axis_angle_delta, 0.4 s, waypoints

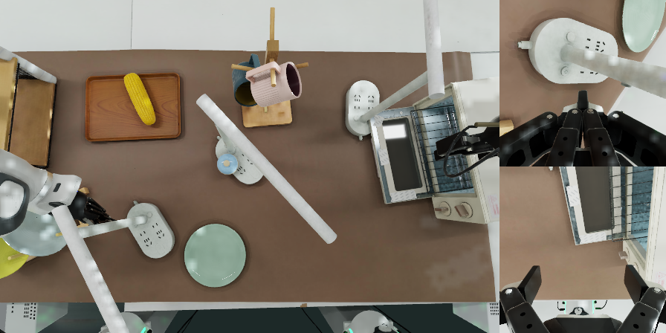R 534 -440 304, -15 0 -99, -2 -100 0, 88. L 380 361 107, -44 -43 -79, -54 -58 61, 0. Camera 456 -6 864, 11 0 -99, -1 -100 0

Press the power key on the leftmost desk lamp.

left position: -0.8 -1.5 -3.2; rotation: 0.16 -0.82 -0.55 2.7; gripper: 0.0
